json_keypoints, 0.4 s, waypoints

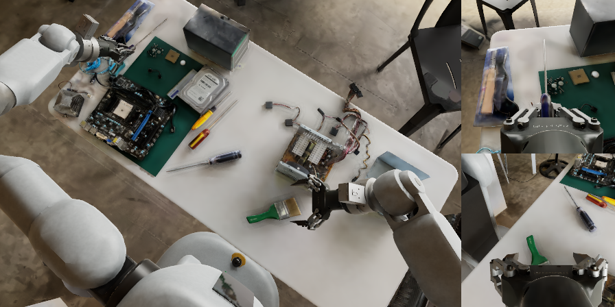R 334 -15 152, -34 54 -77, 85 53 0, 95. L 467 679 68, 58 -6 -81, -11 -99 0, 18. Camera 139 45 1148, 21 15 -97, 58 -81 0
{"right": {"points": [375.4, -80.2, 244.5, 285.9, -46.1, 152.2, 383.0, 15.2, 152.1]}, "left": {"points": [396.5, 687.0, 165.3, 464.5, 660.6, 68.2, 468.6, 698.1, 68.2]}}

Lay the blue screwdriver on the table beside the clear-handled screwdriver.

{"right": {"points": [375.5, -80.2, 244.5, 286.1, -46.1, 152.2, 382.9, 15.1, 152.1]}, "left": {"points": [318.9, 602.8, 184.8, 382.2, 569.0, 88.1, 389.0, 587.8, 88.0]}}
